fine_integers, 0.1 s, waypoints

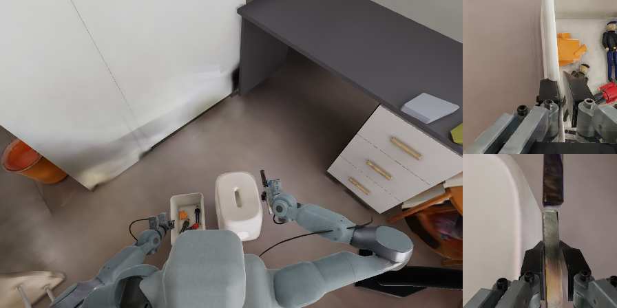R 426 -231 376, 50 8 -86, 14 -99 0, 15. L 353 277 121, 51 -15 -85, 6 -98 21, 8. Camera -6 -44 1542, 49 -1 -87, -1 -100 1
42596,-23097,37590,-29833,-2150,-8136,1488,35270,27735,12095,28457,1695,7757,779

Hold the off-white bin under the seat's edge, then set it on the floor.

42806,-26052,35475,-29913,-1992,-8105,0,35184,27835,11411,28458,1712,7758,0
